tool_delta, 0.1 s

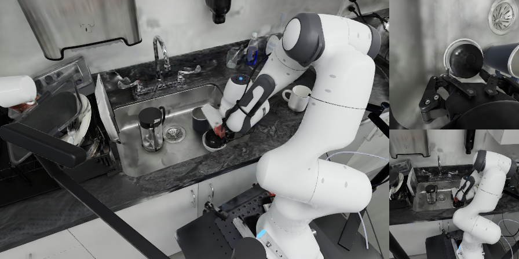R 120 935 779, -10 99 3, -41 -7 91, 88. Camera 997, 0 75 66, 100 0 0

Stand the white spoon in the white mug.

R492499489500500500500
